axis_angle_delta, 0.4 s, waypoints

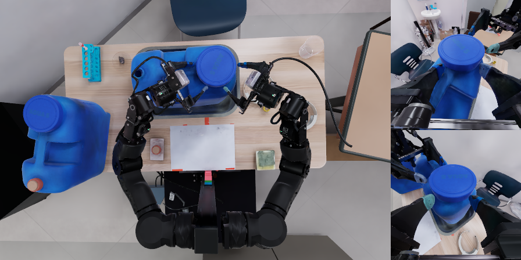R 442 -79 422, 51 78 -35, 84 -54 0, 74. L 447 19 423, 44 -82 -35, -88 -47 0, 74. Camera 304 0 1214, -2 5 -100, -3 -100 -4

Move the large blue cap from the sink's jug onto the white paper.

right position: -0.3 0.7 1.4; rotation: 0.07 -0.11 0.99 1.1; gripper: 7.4
left position: -0.4 -0.8 1.2; rotation: -0.30 0.12 -0.95 1.7; gripper: 7.4
